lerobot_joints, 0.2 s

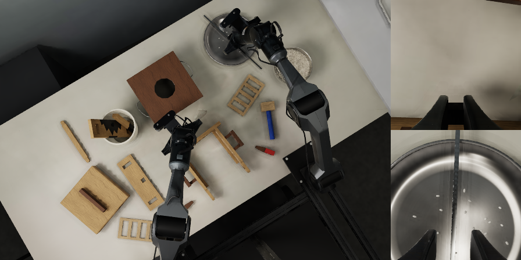R joints -3 138 -116 12 52 -25, 567 -303 72, 40 10 -91, 26 -97 1, 26. L joints -31 123 -93 3 60 -49, 356 34 51, 9 -1 -100, 17 -99 3, 12. Camera 247 52 1331, 8 -5 -100, -52 -86 0
{"right_j1.pos": -2.7, "right_j2.pos": 137.9, "right_j3.pos": -116.5, "right_j4.pos": 11.5, "right_j5.pos": 51.9, "right_j6.pos": -24.7, "right_grip.pos": 26, "left_j1.pos": -30.5, "left_j2.pos": 123.0, "left_j3.pos": -93.2, "left_j4.pos": 2.5, "left_j5.pos": 60.2, "left_j6.pos": -48.6, "left_grip.pos": 12}

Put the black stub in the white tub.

{"right_j1.pos": -2.7, "right_j2.pos": 137.9, "right_j3.pos": -116.5, "right_j4.pos": 11.5, "right_j5.pos": 51.9, "right_j6.pos": -24.7, "right_grip.pos": 26, "left_j1.pos": -30.4, "left_j2.pos": 121.8, "left_j3.pos": -92.8, "left_j4.pos": 2.3, "left_j5.pos": 59.6, "left_j6.pos": -49.7, "left_grip.pos": 0}
